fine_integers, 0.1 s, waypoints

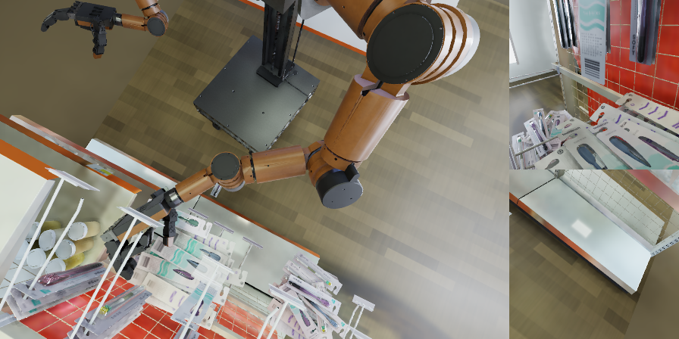R 483 -551 721, 70 13 -71, -14 99 5, 150, tips -94 -46 167, -185 -207 114, -161 -231 111, -37 -90 44, -19 -109 35. L 842 290 935, 41 71 -58, 84 -6 53, 85, tips -94 67 155, -127 155 153, -103 175 152, -37 90 43, -18 109 35. Base. Head 24 29. Camera 591 438 1605, -14 -11 -98, -61 79 0
48259,-55136,72058,-1398,23540,1285,15000,-9412,-4585,16703,-18459,-20719,11444,-16098,-23137,11088,-3714,-9048,4352,-1879,-10892,3501,84171,29018,93462,-17027,-20473,-13612,8496,-9445,6690,15493,-12721,15455,15332,-10347,17521,15150,-3664,9049,4304,-1830,10908,3538,0,0,0,4215,4982

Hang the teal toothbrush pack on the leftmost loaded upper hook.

48262,-55142,72045,-1400,23539,1280,15000,-9397,-4559,16713,-18351,-20641,11576,-16010,-23069,11200,-3770,-9081,4250,-1912,-10911,3435,80817,25581,88894,-14814,-23596,-9274,8498,-9349,6717,15463,-12746,15482,15323,-10380,17558,15138,-3723,9090,4210,-1879,10940,3446,-6,8,6,4138,4936
